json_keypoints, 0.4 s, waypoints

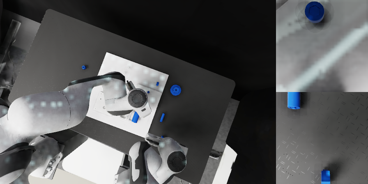R 291 -330 68, 0 1 -100, 1 -100 -1, 49. L 447 -127 37, 0 0 -100, -64 -77 1, 15. Camera 448 -132 910, 4 2 -100, 35 -94 0
{"right": {"points": [291.4, -331.5, 187.9, 290.8, -295.6, 68.2, 291.2, -364.8, 67.5]}, "left": {"points": [447.9, -126.9, 157.3, 436.1, -140.8, 37.4, 458.5, -114.0, 37.2]}}

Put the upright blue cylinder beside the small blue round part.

{"right": {"points": [293.1, -332.2, 186.9, 292.2, -296.8, 67.0, 292.7, -367.0, 66.8]}, "left": {"points": [443.1, -119.8, 187.1, 436.1, -127.9, 67.2, 449.0, -112.6, 67.1]}}
